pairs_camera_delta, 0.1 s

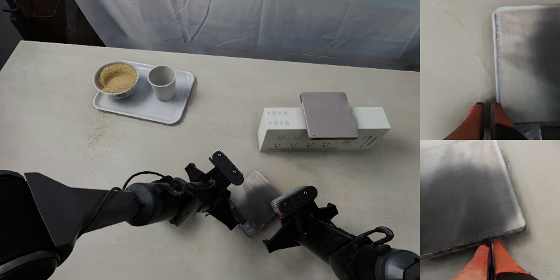R 163 167 625, -25 -6 97, 89 -42 20, 2. L 33 123 656, 42 11 90, 60 71 -36, 2. Camera 642, 0 -50 -86

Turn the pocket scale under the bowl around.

R: position x=+7 y=-8 z=+6 rotation rx=+1.1 ry=+0.4 rz=+2.2 | L: position x=-5 y=+15 z=-7 rotation rx=-0.7 ry=+1.3 rz=+1.3 grip=-1
